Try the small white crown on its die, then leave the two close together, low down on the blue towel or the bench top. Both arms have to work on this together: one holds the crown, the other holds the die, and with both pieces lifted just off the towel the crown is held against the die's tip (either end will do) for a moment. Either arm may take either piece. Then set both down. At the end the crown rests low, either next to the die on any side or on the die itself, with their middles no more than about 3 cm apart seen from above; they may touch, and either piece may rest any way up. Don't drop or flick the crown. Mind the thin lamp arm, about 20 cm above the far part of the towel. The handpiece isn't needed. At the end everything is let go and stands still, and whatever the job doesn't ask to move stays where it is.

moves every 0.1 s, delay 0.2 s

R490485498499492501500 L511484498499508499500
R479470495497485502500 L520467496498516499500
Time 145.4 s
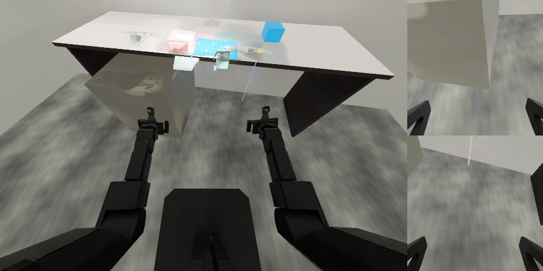C560 R576629351512554584598483497099e581605233 L433630349488554583599514505099e431605232

R481453496500482500500 L520450498501518500500
R479451496500481500500 L520448498501518500500
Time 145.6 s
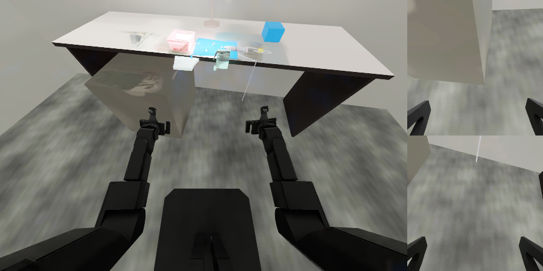C560 R573628349504558582599486505099e582605233 L437630348496559581599511496099e429605232

R476453497499481500500 L525449499501519500500
R475452498500481500500 L524446501502520500500
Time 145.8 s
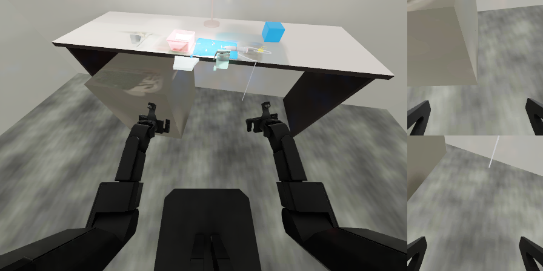C560 R569620348492560580597488519099e587603234 L441622347508561579598510483099e425603232

R476453497500481500500 L523447500501519500500
R477456496499481500500 L522450499500519501500
